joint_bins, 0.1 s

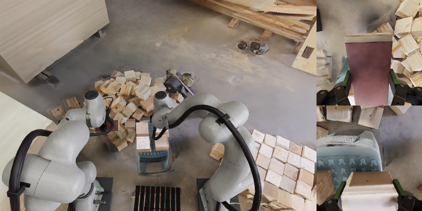R joints 26 22 11 -126 -8 146 39, 439 -53 48, -1 -3 -100, 10 -99 2, 89. L joints 20 -26 -36 -159 -22 135 -92, 356 298 163, 0 0 -100, 99 11 0, 71. Camera -180 -15 1244, 54 -1 -84, 0 -100 2

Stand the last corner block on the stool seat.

128 128 128 128 128 128 128 137 128 128 128 128 128 128 128 87
